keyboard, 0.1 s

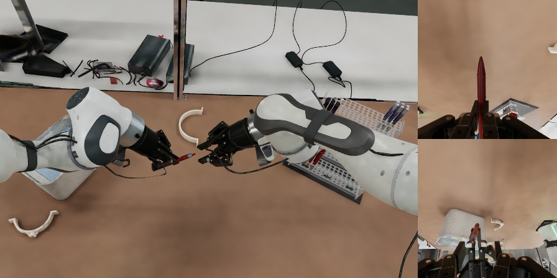R 52 784 492, -74 67 -7, 8 -2 -100, 44. L -30 840 500, 61 79 5, -5 -2 100, 8. Camera 1097, 7 82 57, 100 -9 0

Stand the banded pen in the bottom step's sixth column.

R> a2 f2 L> x8
